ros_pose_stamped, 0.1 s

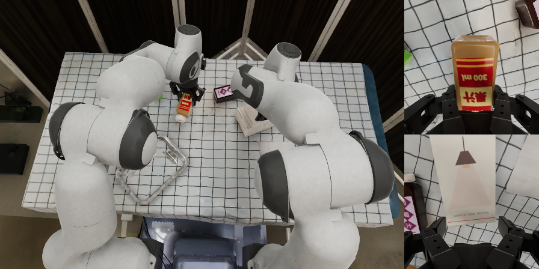R 534 -172 143, -4 14 -99, -94 -34 -1, 76. L 580 83 107, -20 5 -98, -27 -96 0, 43. Camera 5 -9 1133, 39 2 -92, 5 -100 -1
right_pose: {position: {x: 0.5343, y: -0.1724, z: 0.1431}, orientation: {x: -0.816, y: 0.574, z: 0.058, w: 0.044}}
right_gripper: {position: 0.0756}
left_pose: {position: {x: 0.5796, y: 0.0831, z: 0.1068}, orientation: {x: -0.985, y: 0.134, z: 0.104, w: 0.013}}
left_gripper: {position: 0.0428}

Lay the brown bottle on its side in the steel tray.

right_gripper: {position: 0.0758}
left_pose: {position: {x: 0.5133, y: 0.1061, z: 0.1058}, orientation: {x: -0.976, y: 0.193, z: 0.100, w: 0.020}}
left_gripper: {position: 0.0027}
